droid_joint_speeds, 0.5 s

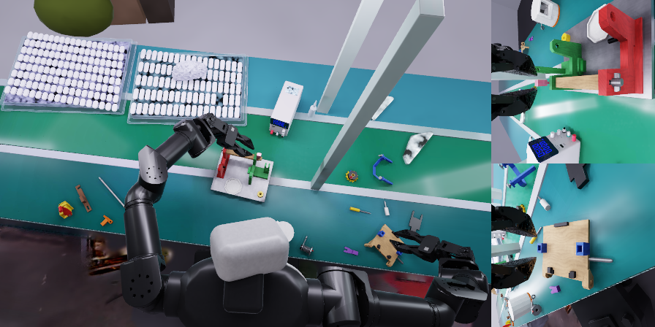R joints 19 -77 29 -45 119 35 -68, 227 -592 85, 34 58 -74, -76 63 15, 35. L joints -82 20 -111 -47 -124 7 59, 541 1 163, -13 -69 -71, 98 -20 1, 21. Camera 49 -5 1389, 34 2 -94, 5 -100 0

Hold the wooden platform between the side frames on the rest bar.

[-0.13, 0.09, 0.03, -0.02, 0.15, -0.06, 0.07, 0.61, 0.00, 0.00, 0.00, 0.00, 0.00, 0.00, 0.00, 0.76]
